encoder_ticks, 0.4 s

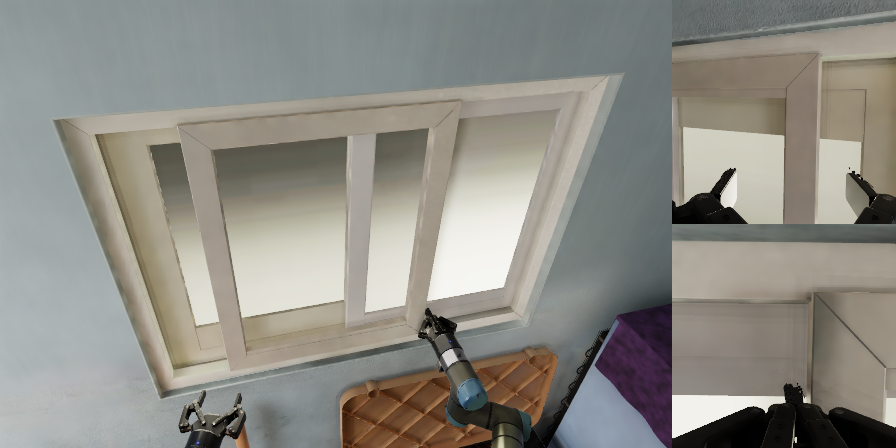R joints 55 -74 88 -195 -56 1, 752 -498 700, 100 -1 0, 1 100 0, 0. L joints 52 -101 108 -187 -74 1, 576 142 758, 94 -35 0, 35 94 0, 87. Camera -128 26 1750, 79 -20 -58, -24 -97 0
2676,1210,3055,-173,1407,2059,0,2645,900,3276,-83,1210,2055,87

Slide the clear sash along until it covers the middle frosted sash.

2779,1174,3100,-184,1308,2059,0,2645,900,3276,-83,1210,2055,88
